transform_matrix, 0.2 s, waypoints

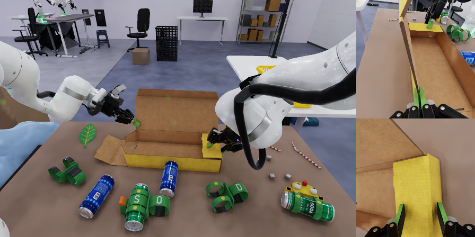R 499 -140 68, 36 39 -85, -5 -90 -44, 59. L 615 193 96, -21 -87 -45, -96 9 27, 4. Camera -113 2 595, 84 1 -54, 2 -100 1
right matrix: 0.933 -0.050 0.358 0.499 -0.200 -0.897 0.395 -0.140 0.301 -0.439 -0.846 0.068; gripper: 0.059
left matrix: 0.192 -0.959 -0.208 0.615 -0.489 0.090 -0.868 0.193 0.851 0.268 -0.452 0.096; gripper: 0.004

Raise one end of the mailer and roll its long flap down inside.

right matrix: 0.932 -0.055 0.357 0.492 -0.196 -0.907 0.372 -0.139 0.304 -0.417 -0.857 0.068; gripper: 0.058
left matrix: 0.192 -0.959 -0.206 0.611 -0.489 0.089 -0.868 0.194 0.851 0.268 -0.452 0.096; gripper: 0.000
